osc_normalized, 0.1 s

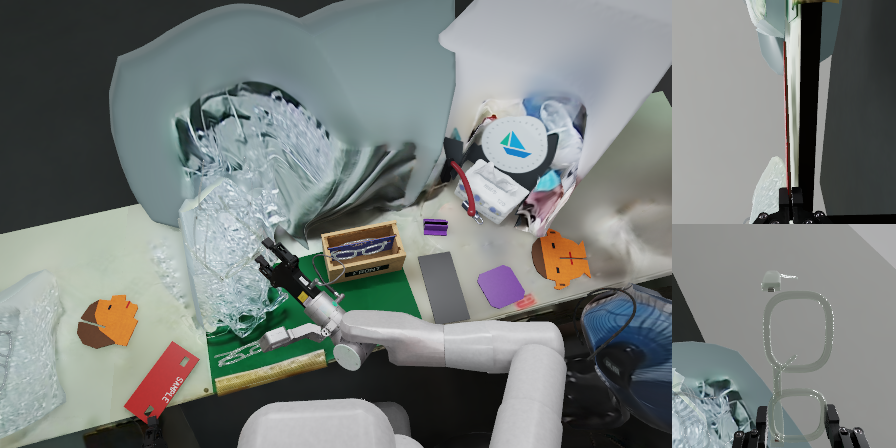R 444 111 265, 71 67 20, 21 -47 86, 46. L 167 394 6, 98 19 0, 0 -1 -100, 2. Camera 73 -12 1133, 44 -2 -90, -6 -100 -1

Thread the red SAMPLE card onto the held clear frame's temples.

[0.000, 0.000, 0.000, 0.000, 0.000, 0.000, 0.99, -0.003, -0.001, 0.009, 0.000, 0.000, 0.000, 1.00]
